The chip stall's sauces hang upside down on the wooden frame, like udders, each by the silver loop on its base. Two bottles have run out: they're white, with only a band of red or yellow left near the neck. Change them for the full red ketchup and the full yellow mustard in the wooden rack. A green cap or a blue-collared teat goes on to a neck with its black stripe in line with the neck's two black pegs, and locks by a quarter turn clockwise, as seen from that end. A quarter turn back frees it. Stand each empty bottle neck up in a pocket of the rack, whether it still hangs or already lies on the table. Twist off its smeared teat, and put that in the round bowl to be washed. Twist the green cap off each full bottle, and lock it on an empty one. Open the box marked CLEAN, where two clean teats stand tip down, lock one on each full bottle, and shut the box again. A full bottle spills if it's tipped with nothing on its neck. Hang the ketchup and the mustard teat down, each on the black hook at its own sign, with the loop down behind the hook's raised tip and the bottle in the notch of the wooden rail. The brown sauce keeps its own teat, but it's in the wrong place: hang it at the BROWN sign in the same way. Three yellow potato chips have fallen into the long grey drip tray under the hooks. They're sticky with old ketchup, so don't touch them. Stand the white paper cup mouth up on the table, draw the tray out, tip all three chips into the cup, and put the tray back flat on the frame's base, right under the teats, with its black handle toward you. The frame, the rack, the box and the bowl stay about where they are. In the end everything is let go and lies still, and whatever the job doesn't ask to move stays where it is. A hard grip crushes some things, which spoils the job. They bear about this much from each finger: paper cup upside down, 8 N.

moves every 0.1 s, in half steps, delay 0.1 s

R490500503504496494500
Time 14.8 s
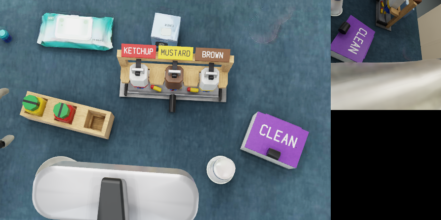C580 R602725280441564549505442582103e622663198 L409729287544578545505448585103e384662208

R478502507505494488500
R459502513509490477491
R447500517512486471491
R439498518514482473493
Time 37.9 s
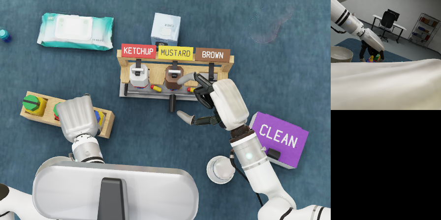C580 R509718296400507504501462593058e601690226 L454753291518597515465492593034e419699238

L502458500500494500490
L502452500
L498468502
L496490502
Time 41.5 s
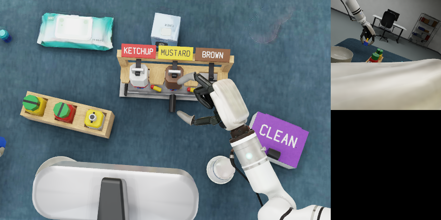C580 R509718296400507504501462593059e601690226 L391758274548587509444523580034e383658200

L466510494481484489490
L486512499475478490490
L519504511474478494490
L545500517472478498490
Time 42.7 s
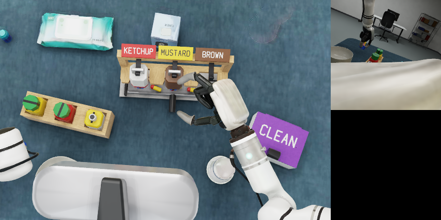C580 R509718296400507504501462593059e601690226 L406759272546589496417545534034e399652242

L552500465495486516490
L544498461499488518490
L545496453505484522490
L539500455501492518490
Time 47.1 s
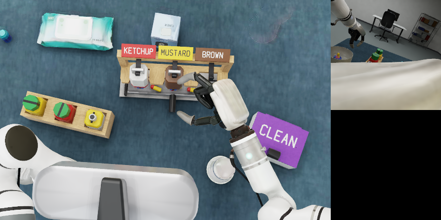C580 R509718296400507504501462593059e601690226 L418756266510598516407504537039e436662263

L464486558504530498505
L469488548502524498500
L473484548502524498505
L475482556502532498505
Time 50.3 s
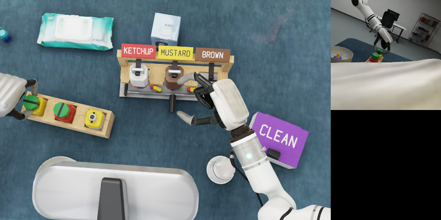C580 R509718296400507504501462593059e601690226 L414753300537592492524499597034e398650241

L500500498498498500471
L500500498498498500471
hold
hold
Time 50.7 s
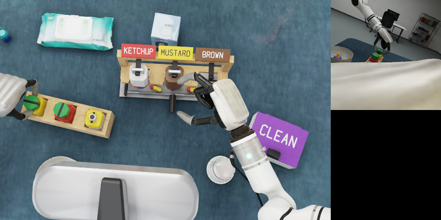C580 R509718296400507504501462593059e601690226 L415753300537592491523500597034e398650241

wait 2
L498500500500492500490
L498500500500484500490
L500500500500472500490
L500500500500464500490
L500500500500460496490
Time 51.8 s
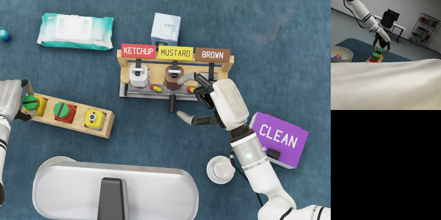C580 R509718296400507504501462593059e601690226 L414753300537593507482500598034e401650244

L502500502502460500490
L502500500500460500490
L502500500500462498490
L502500500500462498490
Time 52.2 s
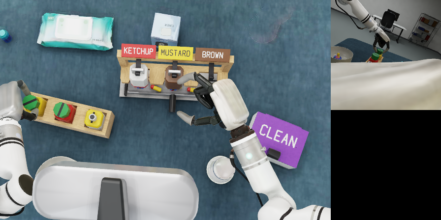C580 R509718296400507504501462593059e601690226 L414753300534593517455500589034e406654250

L500500500500462500490
L502500502500462500490
L502500502500462500490
L502500500500462500490e529530514
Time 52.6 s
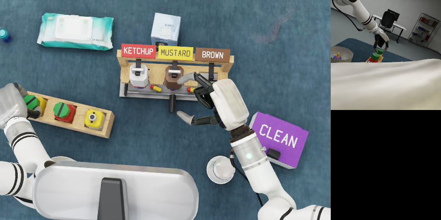C580 R509718296400507504501462593059e601690226 L414753300528592526433500574034e413659254

L500500500500462502490e529532512
L500500500502460500490
L502500498502460500490
L502500498500462500490
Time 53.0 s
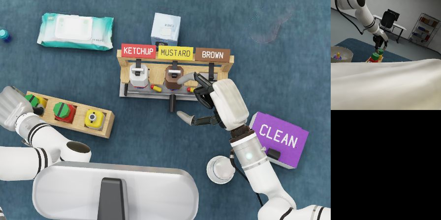C580 R509718296400507504501462593059e601690226 L414753300520592533415500552034e419664257

L502500498500464500490
L502486500500474500490
L502474498500484500490
L498458500500492502490
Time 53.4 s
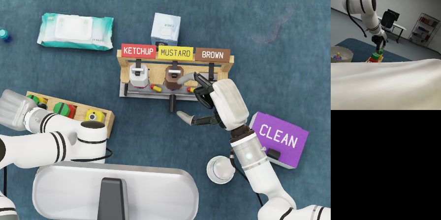C580 R509718296400507504501462593059e601690226 L415752300513592536406500533034e425666259

L496450500
L498466502
L498488502
hold
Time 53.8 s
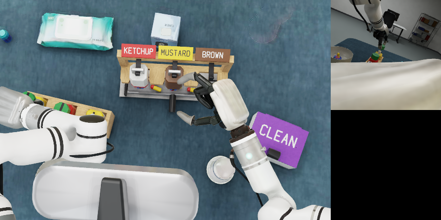C580 R509718296400507504501462593059e601690226 L415745300511593536405500531034e425662260

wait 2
L514498493498498500490
L531496488496496500490
L555498482494496500490
L565498480494496500490
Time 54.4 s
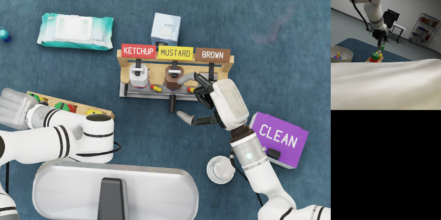C580 R509718296400507504501462593059e601690226 L419745299510593535404500529034e428662261

L561498480494498500490
L561498482
L567500484498498502490e573500509
L565502486496500502490e575494507
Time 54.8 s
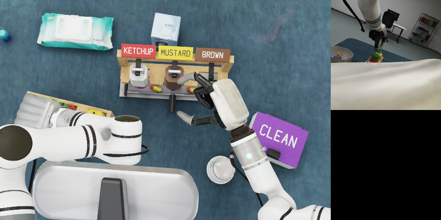C580 R509718296400507504501462593059e601690226 L432744295509594532404500527034e439664263

L559504488500500502490
L551508489504498500490
L545508489504498500490
L534506494e544496497
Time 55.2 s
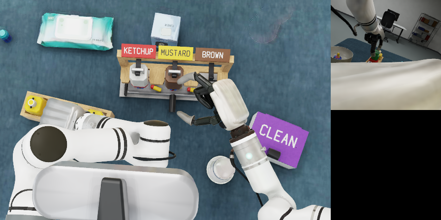C580 R509718296400507504501462593059e601690226 L444745293509594533403500526034e451665263

L528506494502500500490e540490497
L522504495504500500490
L518504495
L514504497502498500490
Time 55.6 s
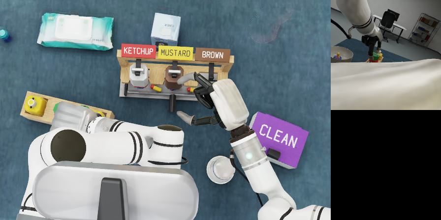C580 R509718296400507504501462593059e601690226 L450746292509593536403500525034e458665263

L514504497
L514504495e526490496
L514502495502498500490e528486496
L510500499
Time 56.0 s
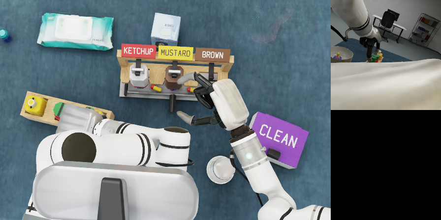C580 R509718296400507504501462593060e601690226 L453747291509593536403500524034e461665262

hold
hold
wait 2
L500506498
L500510498
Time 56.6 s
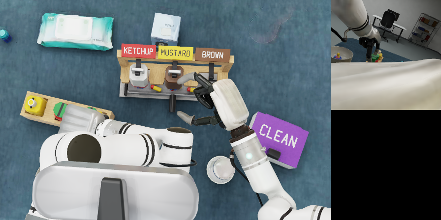C580 R509718296400507504501462593060e601690226 L454747291509592537403500524034e463664262

L500514500
L498516502
L498516502
L498514500e510502497
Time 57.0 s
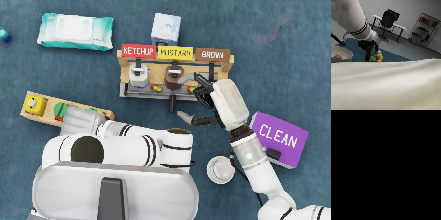C580 R509718296400507504501462593060e601690226 L454750291509592537403500524034e464666261

L500514500e510500497
L502514500
L500514500
L500510502
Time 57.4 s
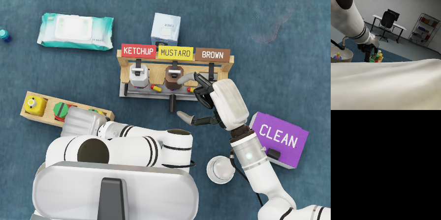C580 R509718296400507504501462593060e601690226 L454753291509592537403500524034e465667260

L500504502
hold
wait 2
L500502500500510500490
L500502500500518500490
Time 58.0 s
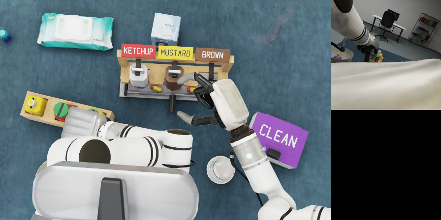C580 R509718296400507504501462593060e601690226 L454754291509592537403499525034e465667260

L500500500500526498490
L500500500500534498490
L498500502500538500490
L498500502500538500490
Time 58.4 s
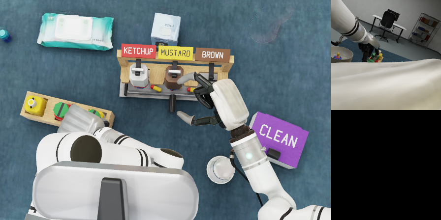C580 R509718296400507504501462593060e601690226 L454754291517592535411499545034e462665262

L498500502500538500490
L498500502500538500490
L498500502500538500490
L498500502500538500490
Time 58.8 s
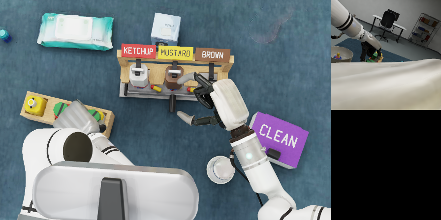C580 R509718296400507504501462593060e601690226 L454754291526592529427499568034e458662263

L498500502500540500490e468496504
L498500500500538500490e466496504
L498500500500538498490
L498500500498538500490
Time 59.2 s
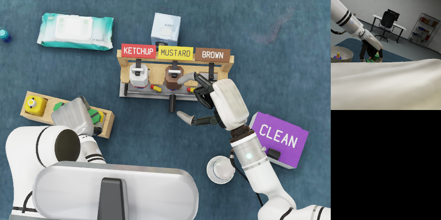C580 R509718296400507504501462593060e601690226 L454754291533592520450499586034e453661264

L498500502500538500490
L498500502500538500490
L498500500500538500490
L498500500500538500490
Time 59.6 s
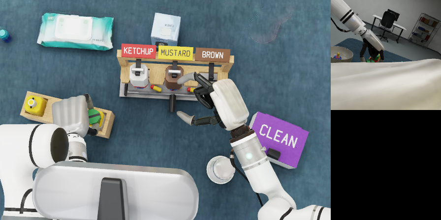C580 R509718296400507504501462593060e601690226 L454754291537592510476499597034e449660264

L498500500500540500490
L498500500498538500490
L498500500498538500490
L498500500500540500490e464490498
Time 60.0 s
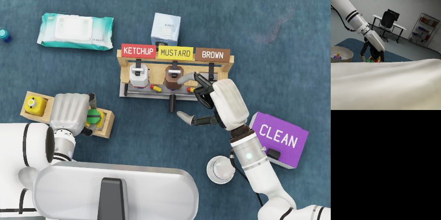C580 R509718296400507504501462593060e601690226 L454754291538592499504500600034e444658264

L498500500500540500490e464492496
L496500500500538500490
L498500500500532500490
L498500500500524500490
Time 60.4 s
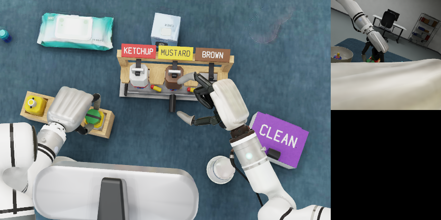C580 R509718296400507504501462593060e601690226 L453754291537592488531499595034e439656264

L498500498500512500525
L500500500500504502525
L500500500500500500519
L500498500500500500505
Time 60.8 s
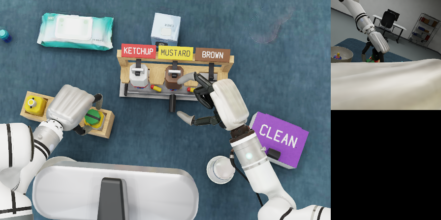C580 R509718296400507504501462593060e601690226 L453754291535592485539500592046e438656264

hold
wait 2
L500484502
L500472502
L500464502
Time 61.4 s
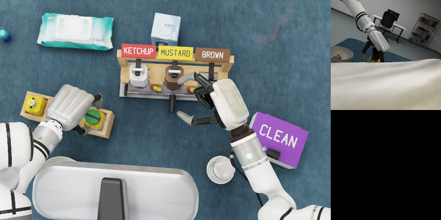C580 R509718296400507504501462593060e601690226 L453752291535592485539500592047e438654264

L500462500
L500476502
L500492502
hold
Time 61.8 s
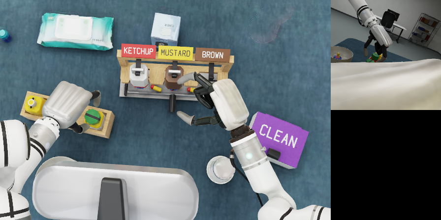C580 R509718296400507504501462593060e602690226 L453746291535592485539500592047e439649263

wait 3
R508492497500502502500 L510492499506506500505
R516484495500502506500 L520486499510514499505
R534468492503506514500 L536480496514524499505
R545456487503508518500 L544474495520530499505
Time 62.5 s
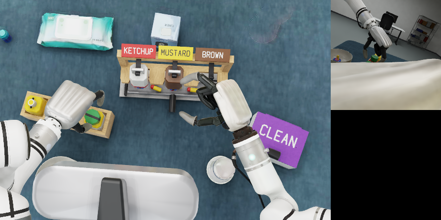C580 R511715295400503505503462592060e603690225 L456744291534593488546495589048e439649263

R531472490503506512500 L532482496512518497500
R522482493501504508500 L530484496512518499500
R520482493501502508500 L540478495520528501500
R514488497 L550480495524532500505
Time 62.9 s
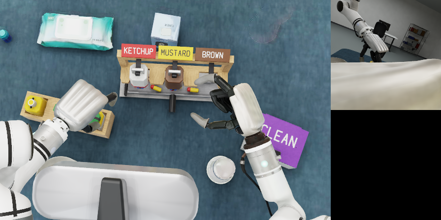C580 R517709293401494509510462592060e606689221 L463739290533594494560485579049e439651264

R506498498 L544486495526528502505
L540494495526526504505
L538500496528524506505
L534506496529522508505e496528498
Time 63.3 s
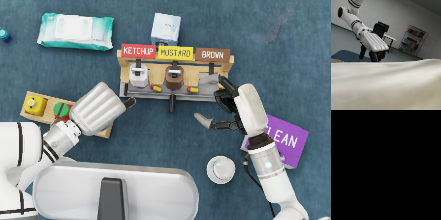C580 R518708293401493509511461592060e607689220 L472736290529595507575473560051e442655264

L534510496529522508505e490528499
L530514498529520508505
L528518496531518508500
L528518496531516510505
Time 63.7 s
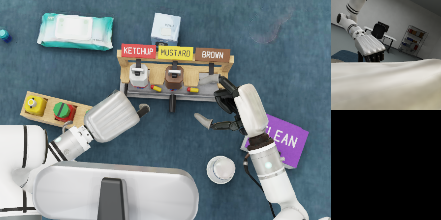C580 R518708293401493509511461592060e607689220 L478738290524594525586468540054e442662264

L528518498531514510505e494534494
L528516504533514512505e490528493
L528518504531514512500
L530516506531512512505
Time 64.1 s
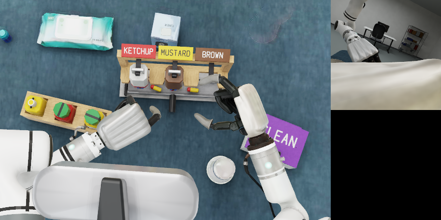C580 R518708293401493509511461592060e607689220 L484741291519587546592468522056e442669263

L531516510531510514505
L531512516531508514500
L533510518533508516500e510518495
L535508520533506516500e510516495
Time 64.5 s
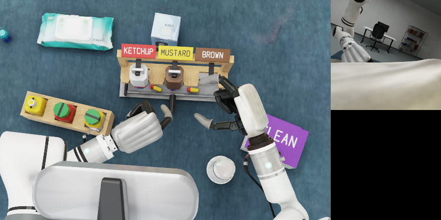C580 R518708293401493509511461592060e607689220 L490743295514575565597476507057e447675261

L533508522531506516500
L536506526533504516500
L536506528533502516500
L536506526531502516500
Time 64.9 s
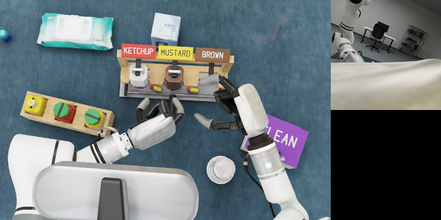C580 R518708293401493509511461592060e607689220 L496744300508557582599488499057e450678260

L536504528533504518500
L528504534523502513500
L516506535510500505500e492506499
L508502534508500503500e486504499
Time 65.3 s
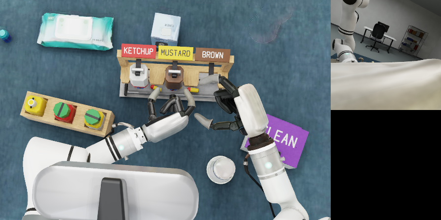C580 R518708293401493509511461592060e607689220 L503745307505541591600498495057e455681258

L504502526506500504500
L503500522
L501502518
L501502514
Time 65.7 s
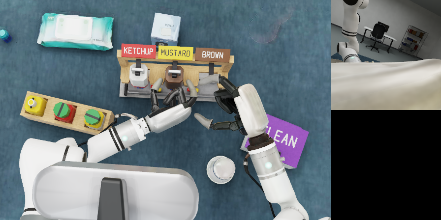C580 R518708293401493509511461592060e607689220 L504745312505538592600500495057e453681258

L499502514
L499502514
L499504514e484502501
L501504508e484502501
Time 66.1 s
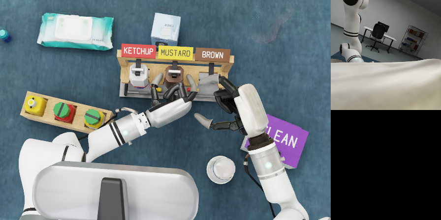C580 R518708293401493509511461592060e607689220 L504745315505538592600500495057e453681258

L498500506500500500460
L498498502500500500460
L498500502500498500463
L498500502502498500462
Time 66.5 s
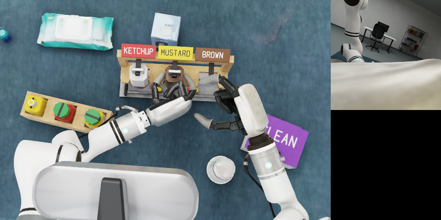C580 R518708293401493509511461592060e607689220 L504745316505538592600501495043e451681258

L500500502502500500462
hold
hold
hold
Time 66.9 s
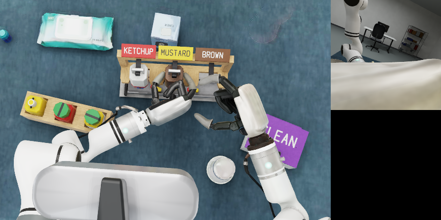C580 R518708293401493509511461592060e607689219 L504745316504538593600501495043e451681258

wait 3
R514496497500504502500 L500488500
R528492494502508504500 L500478500
R550490491504512508500 L499480490
R563488488505516510500 L499490478
R556492490504514506500 L499498478
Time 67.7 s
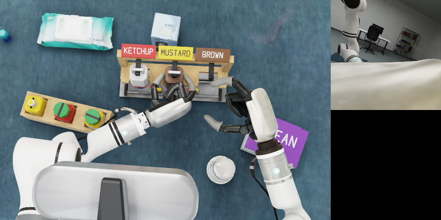C580 R526706291402488515519460590060e608689215 L504743314504537593600501495043e451679259

R542492493502510504500 L504496464
R540492493502510504500 L506496443
R524496494502508504500 L535496452494500494490
R506500498 L560496470492502493490e516496499
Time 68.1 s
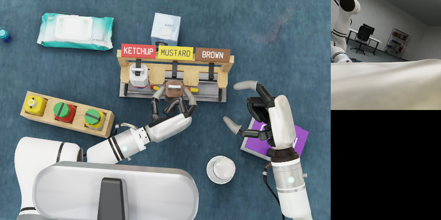C580 R535704290404484523527459587060e610689210 L505743305505538592600501495043e452679259

L559494480496502494490e512498499
L553500485498500498490
L552500493502500502490
L546500495504500504490
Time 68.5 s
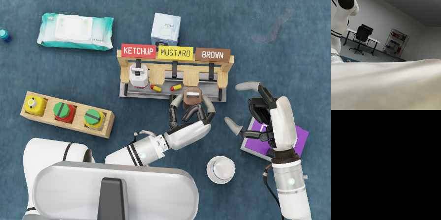C580 R535704290404484523528459587060e610689209 L516743301506540592600498494043e456679259

L536500498
L528500496502498502490
L518498499
L512502505e492500503
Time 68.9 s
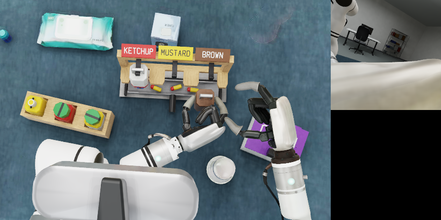C580 R535704290404484523528459587060e610689209 L523743300504537593600500495043e461679258

L507502512e486502503
L505500516
L505498516
L507500514
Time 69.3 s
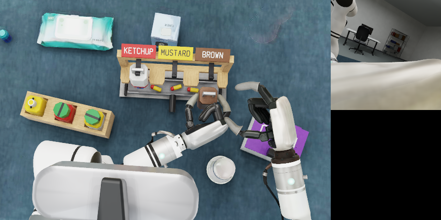C580 R535704290404484523528459587060e610689209 L524743302504538593600501495043e460680258

L507500512
L504500506
L504500502
hold
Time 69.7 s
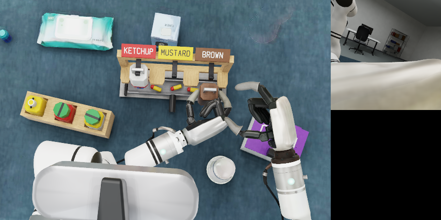C580 R535704290404484523528459587060e610689209 L525743304504538593600501496043e460680258

hold
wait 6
L500498504502502502490
L501498508
L499498516
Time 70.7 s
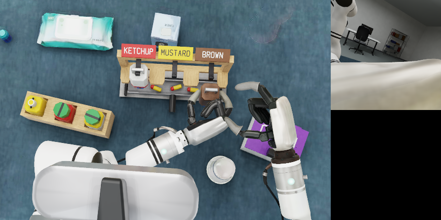C580 R535704290404484523528459587060e610689209 L526744304505537593600501495043e460680258

L497498522
L498494524
L498490524
L498492526e486498503
